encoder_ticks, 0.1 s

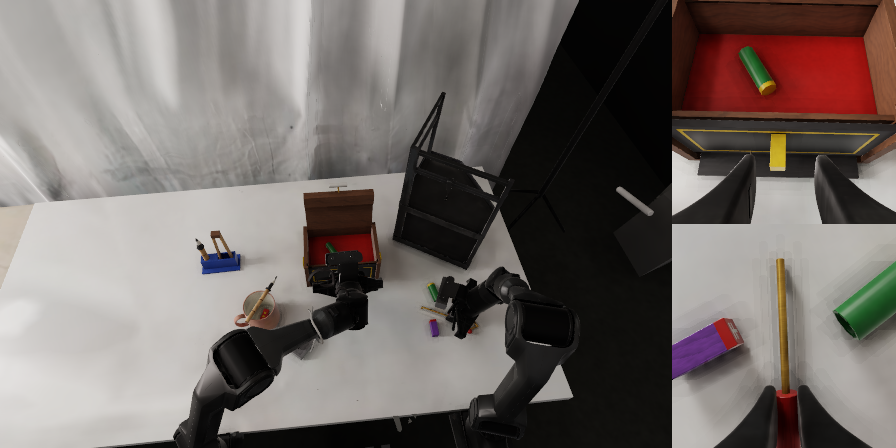R joints -13 100 -43 31 41 -104, 270 -301 16, 8 29 -95, 89 -44 -6, 13. L joints -60 113 -79 56 46 -94, 357 -30 125, 71 -1 -70, -2 -100 0, 36. Camera -121 25 1057, 56 -4 -82, -9 -100 -1
1898,3191,1560,2399,2512,869,13,1363,3329,1150,2689,2574,979,36

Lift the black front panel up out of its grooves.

1898,3191,1560,2399,2512,869,0,1355,3317,1187,2706,2566,945,36
